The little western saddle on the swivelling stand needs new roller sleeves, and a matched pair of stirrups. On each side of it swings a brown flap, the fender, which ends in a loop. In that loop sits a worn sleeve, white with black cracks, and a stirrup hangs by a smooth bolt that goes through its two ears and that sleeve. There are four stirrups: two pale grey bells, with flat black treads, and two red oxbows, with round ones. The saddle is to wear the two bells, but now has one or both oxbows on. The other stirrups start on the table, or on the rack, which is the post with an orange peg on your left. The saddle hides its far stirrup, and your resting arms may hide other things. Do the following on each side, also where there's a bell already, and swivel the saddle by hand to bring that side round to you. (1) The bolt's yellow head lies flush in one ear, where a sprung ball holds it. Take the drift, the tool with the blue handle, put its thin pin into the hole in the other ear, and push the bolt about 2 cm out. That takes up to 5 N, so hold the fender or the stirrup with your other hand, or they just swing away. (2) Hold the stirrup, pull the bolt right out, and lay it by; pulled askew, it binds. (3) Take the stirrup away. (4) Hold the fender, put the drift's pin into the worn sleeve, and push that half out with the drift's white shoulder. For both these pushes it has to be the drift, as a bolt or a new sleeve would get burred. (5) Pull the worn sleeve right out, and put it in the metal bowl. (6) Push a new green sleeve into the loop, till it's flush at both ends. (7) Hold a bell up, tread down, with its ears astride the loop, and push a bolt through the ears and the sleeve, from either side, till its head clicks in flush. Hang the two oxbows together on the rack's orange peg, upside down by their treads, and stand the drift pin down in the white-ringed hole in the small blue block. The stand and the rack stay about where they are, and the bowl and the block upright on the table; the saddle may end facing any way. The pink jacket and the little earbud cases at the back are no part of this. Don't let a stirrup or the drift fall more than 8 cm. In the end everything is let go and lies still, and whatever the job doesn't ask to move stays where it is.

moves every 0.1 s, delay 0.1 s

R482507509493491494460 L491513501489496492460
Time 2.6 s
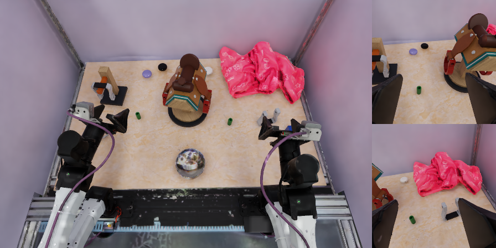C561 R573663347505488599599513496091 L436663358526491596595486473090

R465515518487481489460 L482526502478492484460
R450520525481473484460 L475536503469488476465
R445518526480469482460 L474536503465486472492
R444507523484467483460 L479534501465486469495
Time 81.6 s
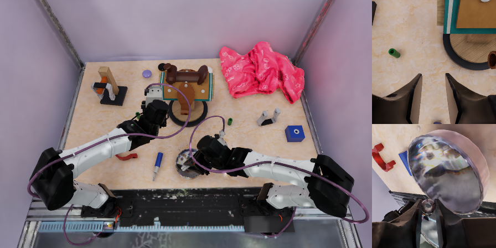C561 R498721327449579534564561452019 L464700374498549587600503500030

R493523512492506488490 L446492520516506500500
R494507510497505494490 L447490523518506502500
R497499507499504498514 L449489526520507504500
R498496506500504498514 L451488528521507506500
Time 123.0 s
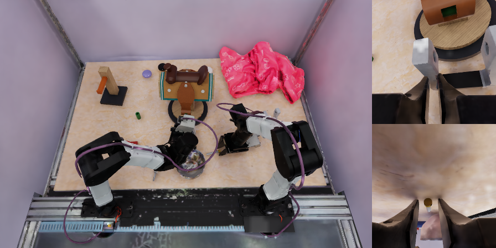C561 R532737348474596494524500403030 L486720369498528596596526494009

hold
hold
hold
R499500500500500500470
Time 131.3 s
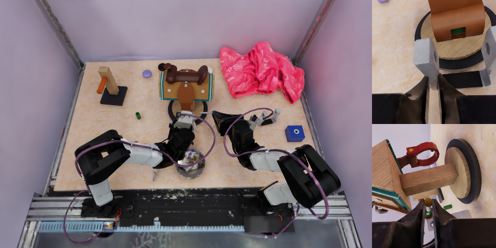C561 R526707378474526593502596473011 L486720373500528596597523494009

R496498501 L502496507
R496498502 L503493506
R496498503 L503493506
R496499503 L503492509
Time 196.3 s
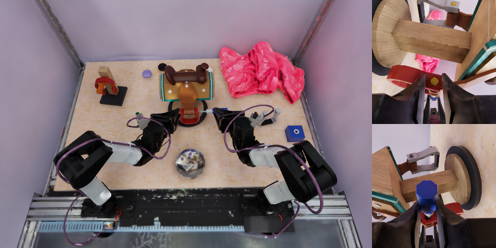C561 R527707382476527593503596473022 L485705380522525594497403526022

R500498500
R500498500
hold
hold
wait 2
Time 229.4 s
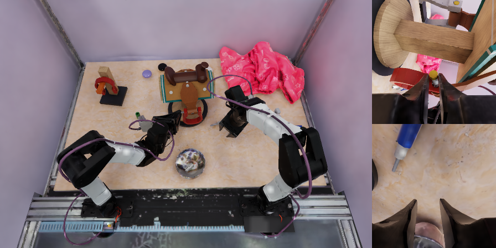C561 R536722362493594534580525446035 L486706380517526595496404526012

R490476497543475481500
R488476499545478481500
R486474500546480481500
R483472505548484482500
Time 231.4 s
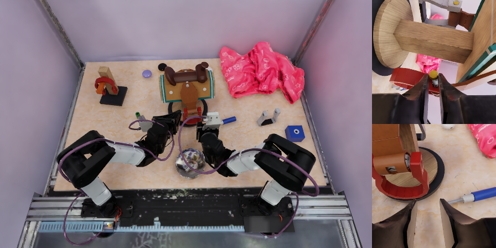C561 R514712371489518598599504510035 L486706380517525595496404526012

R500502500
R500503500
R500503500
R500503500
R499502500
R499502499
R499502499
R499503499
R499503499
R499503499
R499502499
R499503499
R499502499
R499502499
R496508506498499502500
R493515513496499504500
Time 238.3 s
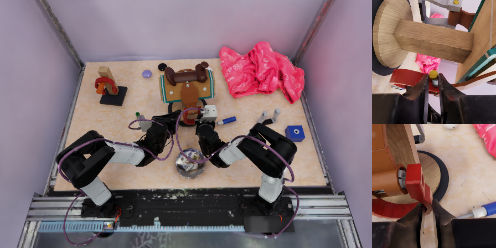C561 R512717382492517598600505507012 L485706380518526595496404527012

R497497501505500497490 L482501499
R495498500504499497490 L483501499
R494498500503498498490 L483501500
R493498500503498498490 L483501500
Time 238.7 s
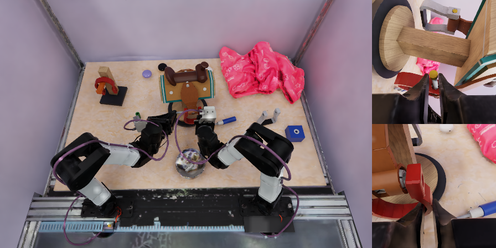C561 R513717382494516599600503506012 L480706379518526595495404527012

R493498500503498499490 L482502500
R494498500502498499490 L482502499
R494498500 L482504499
R495499500 L482505499
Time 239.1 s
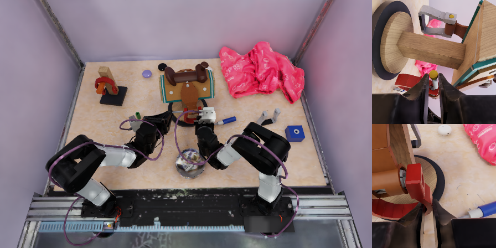C561 R513717382495514599600502505012 L477705379518525595494404526012

R494499500 L486506499
R494499500 L490506499
R494500500 L494505499
R495501499 L495506499
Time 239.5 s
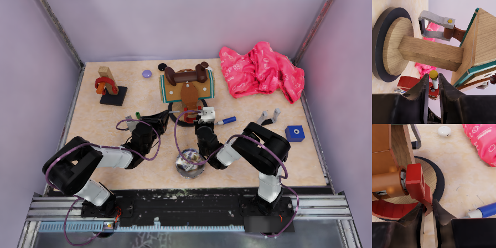C561 R512716382495513599600502505012 L474705379518524595494404526012

R497502498 L494506499
R498504498 L494506499
R498504498 L495505500
R499504498 L497503500
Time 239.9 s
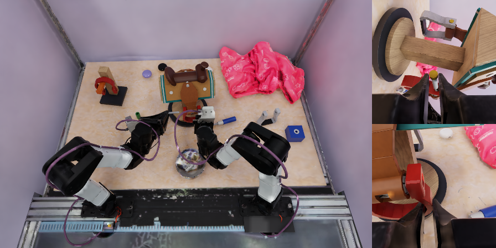C561 R511716383494512599600502506012 L473706379518525595495404526012

R500504498 L498501501
R501504498
R501504498
R502504499
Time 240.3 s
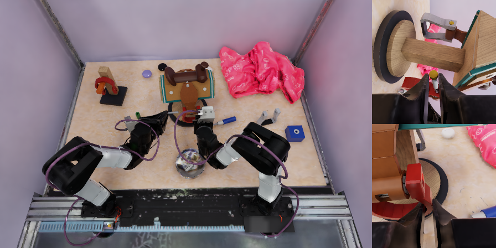C561 R511716382493512599600503507012 L472706379517525595496403526012

R502504499
R502504499
R502503499
R502502499
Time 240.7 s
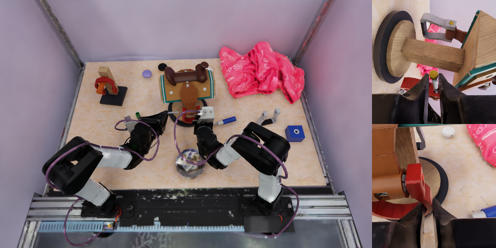C561 R511716382493513599600502507012 L472706379517525595496403526012

R502502499
R502501499
hold
hold
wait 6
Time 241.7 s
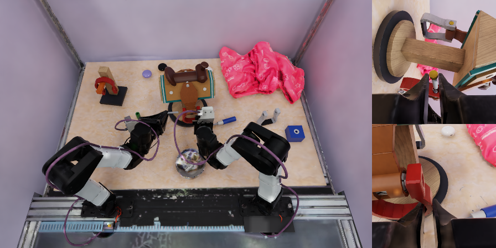C561 R511717382493514599600502507012 L472706379517525595496403526012

hold
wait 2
R501496492 L499508491490505509490
R502493483 L498514482480510518490
R502490475 L496518474471515525490
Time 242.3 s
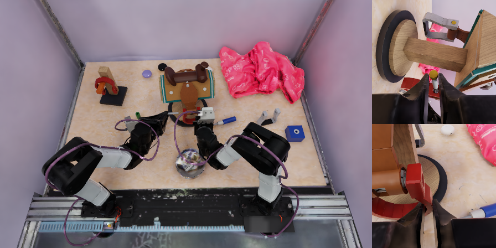C561 R512718380492515599600500508012 L472709377519532593502405532011

R503485473 L496517471466517528490
R519480477500501500490 L495528466460519529490
R536479480497502498490 L492543457455521530490
R555479483491501492490 L487548450451521528490
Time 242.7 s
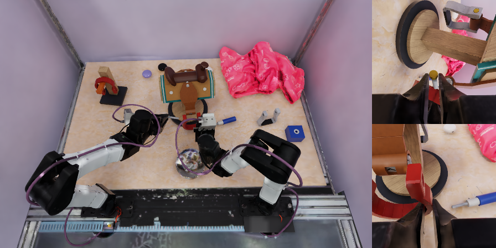C561 R513713372490514598599501510012 L473707374523555581523417550011

R564482486485500487490 L486546447449521526490
R565498486474498480490 L485541445448520522490
R560519482462495473490 L485534443447519518490
R545538478451492471490 L484529441447518513490
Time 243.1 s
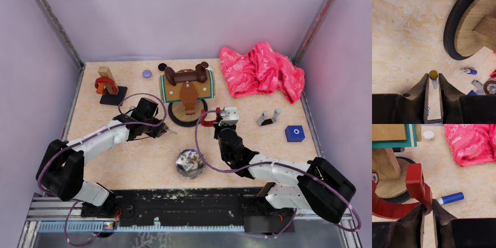C561 R534701369495525597600495507012 L472719365518590540550457575011

R535541477446492474490 L484525440446516510490
R527540475443494480490 L487525448457512507490
R522540472443497485490 L490525457469508504490
R517538471443501491490 L493523468481505502490
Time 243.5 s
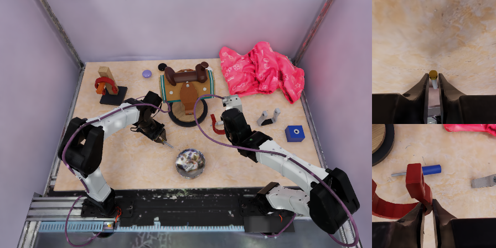C561 R543708367501562579597480515012 L469729356513599502561490579011

R515533470445505496490 L495521479489503501490
R511528472448509500490 L495516484492502501490
R508524472449512503490 L496510488494501501490
R504525472450514506490 L497503491495501501490
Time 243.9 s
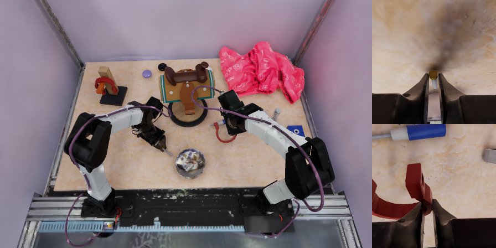C561 R547720364509594533597484519012 L469736352513599493563498578011

R502525472451516507490 L496500491496501501490
R500525475462513506490 L495500490495501501515
R499523479473510505490 L495499490495501502515
R498521483484505504490 L495498490495500502514
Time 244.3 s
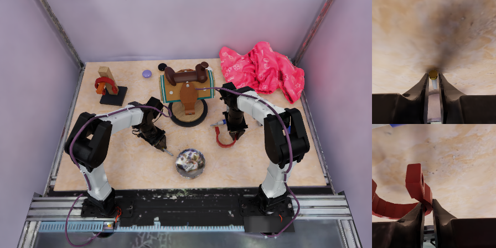C561 R547730360507600494599494510012 L469736352514599493564497577024

R498520490491503503490 L496498491495500502500
R500516493494503502490 L496494492496500502500
R502513493495503501490 L496490492496500502500
R503507493495502500490 L497472494498500501500
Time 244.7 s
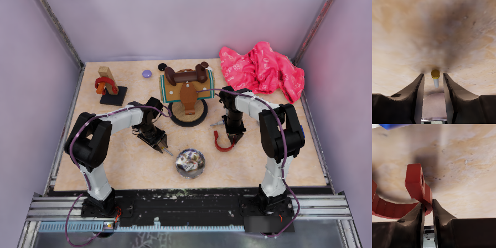C561 R546734359504600491599497510012 L469735352513599492564498577025

R503504494495502500490 L499454497500500500500
R504503493495502500516 L505448508514497495500
R504502492495502500516 L511447517527494490500
R504501493495502500515 L514456520535491486500
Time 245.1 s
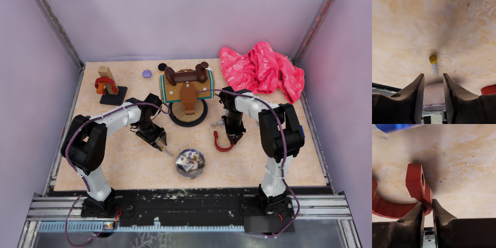C561 R546735359503600491600497508025 L469725353517599500563489577025

R503500493495501499500 L517467524538489484500
R503496492495500499500 L521473531540487482500
R503492493496500499500 L524472538541486479500
R502473496496504499515 L525466543543485475500
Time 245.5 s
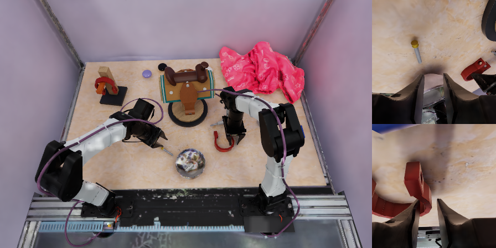C561 R547735359503599490600498508026 L471719354529592528554460574025

R501455500497507500515 L526459546544485472500
R497458514499522501511 L527453546544485468500
R496468523501535502500 L527448546544485466500
R495481526499545503500 L527443545543486462500
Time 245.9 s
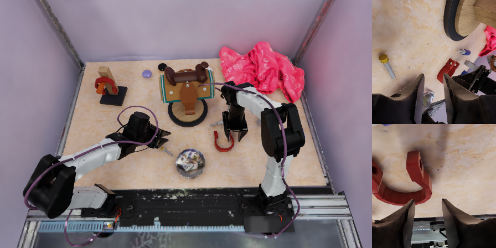C561 R546726362501599489600499493041 L476717361542566562532425558025

R494490527497550503500 L526437544543487460500
R491495530496551504500 L520443535534490468500
R489497531495552504500 L514446525527492475500
R488496532495553505500 L509447516521494481500
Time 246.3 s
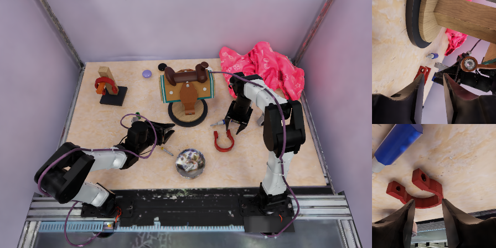C561 R545726370492599490585501448041 L480713369548538579509408539025

R488495535495554505500 L506455511515496486500
R488496535495554505500 L504469507510497490500
R489496538495554505500 L503478504507497493500
R491496530496539504500 L502482503505497494500
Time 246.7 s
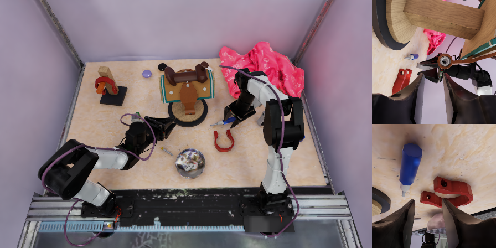C561 R542726378484598491549500413041 L481706371549526583501404529025

R494495521498525503500 L502486502504498496500
R496494513500513502500 L501491501502499497500
R497494509501507502500 L500494501
R498495507501503501500 L500497500
